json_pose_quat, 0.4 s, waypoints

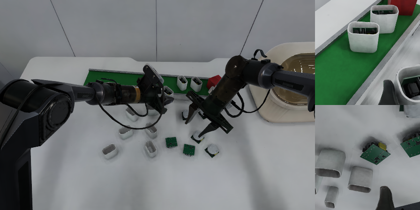R 301 -90 115, -26 44 -86, -75 -66 -11, 51. L 439 -1 103, 41 -74 -53, -86 -51 4, 47. Camera -13 33 677, 58 0 -82, -1 -100 0
{"right": {"position": [0.301, -0.090, 0.115], "rotation": [0.156, -0.885, 0.384, 0.214], "gripper": 0.051}, "left": {"position": [0.439, -0.001, 0.103], "rotation": [0.255, 0.765, -0.426, 0.410], "gripper": 0.047}}

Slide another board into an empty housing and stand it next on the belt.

{"right": {"position": [0.327, -0.118, 0.091], "rotation": [0.080, -0.903, 0.391, 0.162], "gripper": 0.052}, "left": {"position": [0.501, 0.001, 0.103], "rotation": [0.223, 0.794, -0.386, 0.413], "gripper": 0.003}}
